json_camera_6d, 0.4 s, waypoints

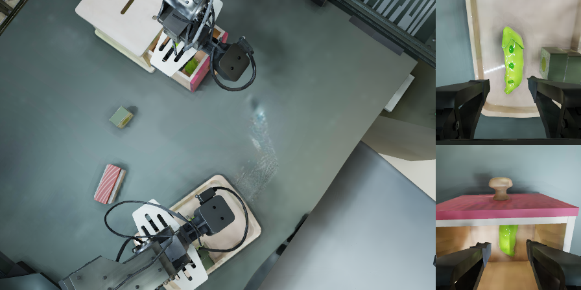R -65 -182 683, -9 4 100, -58 81 -8, 40. L -81 169 663, 2 9 100, 59 81 -8, 42. Camera 727, -1 -8 -100
{"right": {"position": [-0.065, -0.182, 0.683], "rotation": [0.811, 0.584, 0.045, -0.579, 0.811, -0.084], "gripper": 0.040}, "left": {"position": [-0.081, 0.169, 0.663], "rotation": [0.810, -0.585, 0.040, 0.586, 0.806, -0.084], "gripper": 0.042}}

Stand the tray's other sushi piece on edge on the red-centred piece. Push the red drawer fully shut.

{"right": {"position": [-0.062, -0.187, 0.680], "rotation": [0.810, 0.584, 0.047, -0.580, 0.811, -0.075], "gripper": 0.039}, "left": {"position": [-0.071, 0.168, 0.628], "rotation": [0.921, -0.390, 0.006, 0.389, 0.917, -0.088], "gripper": 0.042}}
